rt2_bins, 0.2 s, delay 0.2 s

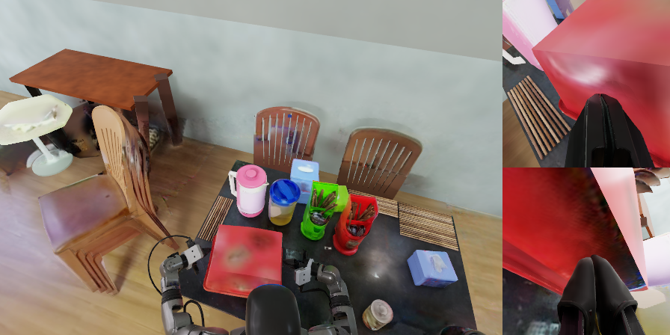R 297 -100 160, 40 86 -31, 62 0 78, 0. L 341 195 180, 54 -76 -37, -84 -43 -34, 0. Camera -111 69 1151, 67 -4 -74, -4 -100 2

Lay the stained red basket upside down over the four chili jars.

0 128 128 128 128 128 127 255 128 128 129 128 128 128 255
